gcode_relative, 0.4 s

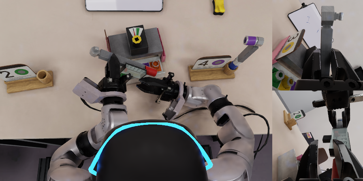R 259 -8 105, 16 95 28, 30 -32 90, 19. L 307 71 168, 100 5 -8, 10 -51 85, 14. Camera 62 15 671, 30 -1 -95, -4 -100 0

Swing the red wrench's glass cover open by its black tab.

T1 G91 G1 X0.7 Y-0.1 Z0.1 A-0.1 B-0.1 C-0.2 S18.4
T2 G91 G1 X-19.3 Y9.3 Z-17.1 A-17.8 B9.2 C6.7 S0.0
